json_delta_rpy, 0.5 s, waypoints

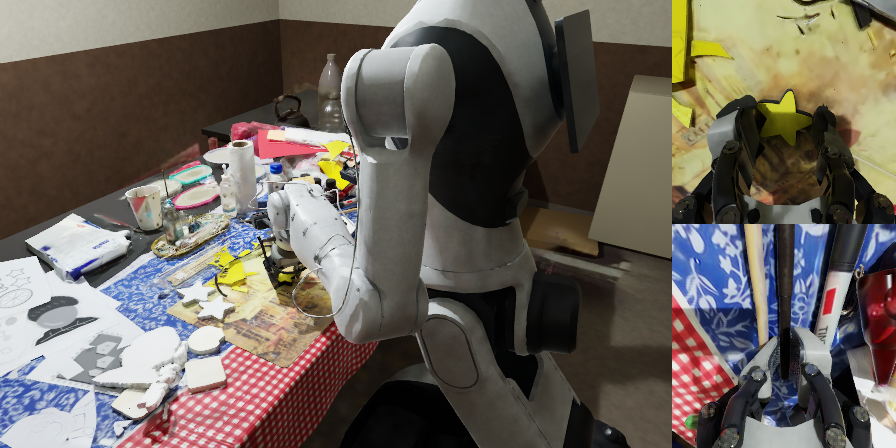R 347 -350 8, 8 25 -97, 95 -32 0, 9. L 323 96 14, 36 -23 -91, -54 -84 0, 47. Camera -258 823 659, 46 -75 -48, -85 -52 0

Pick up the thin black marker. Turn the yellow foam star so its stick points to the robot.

{"right": {"position": {"x": -2.9, "y": 7.6, "z": 69.9}, "grip": 0.00}, "left": {"position": {"x": 0.1, "y": 0.8, "z": 0.5}, "rotation": {"roll": 0.2, "pitch": -0.2, "yaw": -28.3}, "grip": 0.31}}
